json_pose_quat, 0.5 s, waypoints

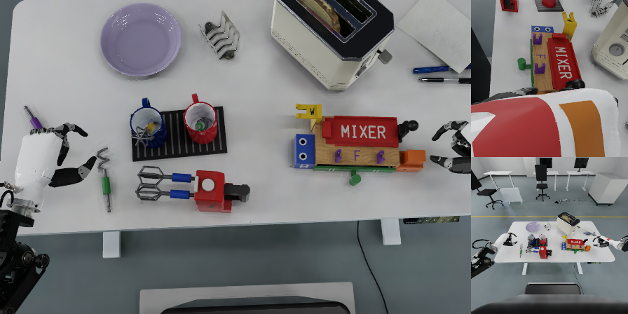R 425 -374 145, 22 75 -63, 98 -17 14, 30, tips -50 106 196, -57 157 213, -55 106 159, -75 108 152, -96 111 146. L 438 311 186, 39 -81 -44, 91 28 30, 39, tips 34 106 189, 38 178 197, 42 129 142, 58 138 132, 77 146 123. Camera 166 35 1075, 26 -1 -97, -3 -100 0
{"right": {"position": [0.425, -0.374, 0.145], "rotation": [0.227, -0.670, -0.604, -0.367], "gripper": 0.030, "thumb": [-0.050, 0.106, 0.196], "index": [-0.057, 0.157, 0.213], "middle": [-0.055, 0.106, 0.159], "ring": [-0.075, 0.108, 0.152], "little": [-0.096, 0.111, 0.146]}, "left": {"position": [0.438, 0.311, 0.186], "rotation": [0.491, 0.564, 0.632, -0.204], "gripper": 0.039, "thumb": [0.034, 0.106, 0.189], "index": [0.038, 0.178, 0.197], "middle": [0.042, 0.129, 0.142], "ring": [0.058, 0.138, 0.132], "little": [0.077, 0.146, 0.123]}}

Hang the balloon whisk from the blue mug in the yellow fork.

{"right": {"position": [0.414, -0.371, 0.196], "rotation": [0.190, -0.657, -0.572, -0.454], "gripper": 0.036, "thumb": [-0.050, 0.107, 0.196]}, "left": {"position": [0.462, 0.286, 0.151], "rotation": [0.451, 0.645, 0.601, -0.137], "gripper": 0.045, "thumb": [0.034, 0.107, 0.189], "index": [0.038, 0.177, 0.197]}}
